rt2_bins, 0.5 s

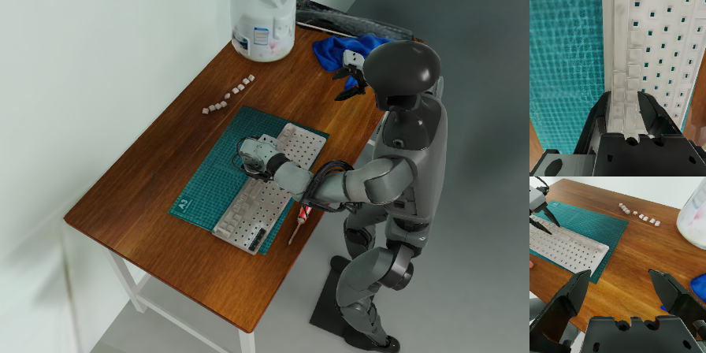R 235 -274 125, 73 33 -60, 38 -92 -5, 82. L 339 41 23, -1 -26 -97, -100 8 -1, 38. Camera -23 787 1185, 25 -53 -81, -91 -41 -1

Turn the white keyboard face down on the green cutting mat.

0 133 154 136 113 121 157 17 128 129 171 125 94 130 255
